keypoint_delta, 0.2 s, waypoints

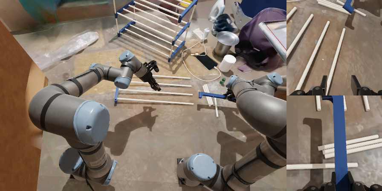R 570 908 561, -37 90 21, 16 -16 97, 20. L 103 822 576, 61 79 -7, 22 -25 -94, 42. Camera 1004, 1 85 53, 100 -1 0

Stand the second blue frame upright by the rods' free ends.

R477498547483488500460490458 L561508470542468545501492528
